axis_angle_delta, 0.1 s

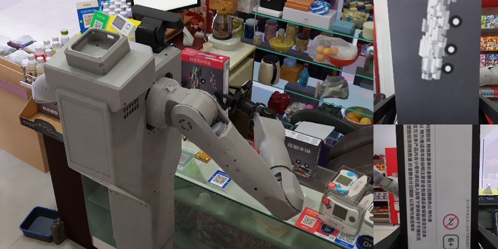R 472 -76 397, 1 95 31, 100 -1 -2, 58. L 475 71 407, -1 -94 33, -100 0 -1, 79. Base. Head 0 55. Camera -1112 -824 1466, 71 41 -58, 50 -87 0

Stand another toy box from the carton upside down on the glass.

right position: 0.1 -0.1 0.2; rotation: 0.58 -0.73 -0.35 0.2; gripper: 1.8
left position: -0.3 0.4 -0.5; rotation: 0.19 0.21 -0.96 0.6; gripper: 8.0
base: 0.0 0.0 0.0
